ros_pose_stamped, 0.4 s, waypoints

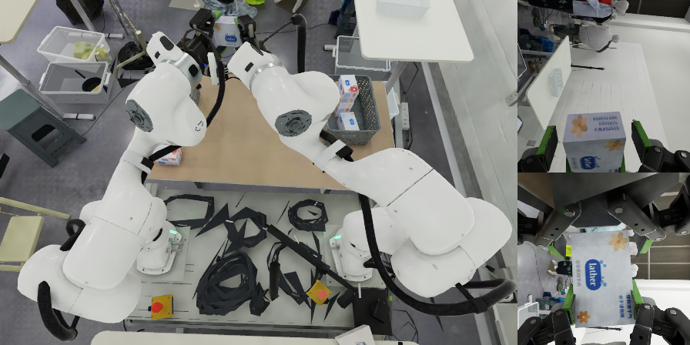R 395 46 582, 91 37 -16, 15 4 99, 55. L 408 97 578, 92 -38 -12, 15 4 99, 81. Camera -221 -24 1069, 42 2 -91, 4 -100 0
right_pose: {position: {x: 0.3951, y: 0.0465, z: 0.5824}, orientation: {x: 0.430, y: 0.628, z: 0.542, w: 0.357}}
right_gripper: {position: 0.0550}
left_pose: {position: {x: 0.4078, y: 0.0972, z: 0.5778}, orientation: {x: 0.603, y: 0.445, z: 0.341, w: 0.567}}
left_gripper: {position: 0.0812}

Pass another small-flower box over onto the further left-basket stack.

right_pose: {position: {x: 0.3952, y: 0.0465, z: 0.5824}, orientation: {x: 0.430, y: 0.628, z: 0.541, w: 0.357}}
right_gripper: {position: 0.0152}
left_pose: {position: {x: 0.4056, y: 0.0984, z: 0.5780}, orientation: {x: 0.601, y: 0.447, z: 0.340, w: 0.569}}
left_gripper: {position: 0.0385}
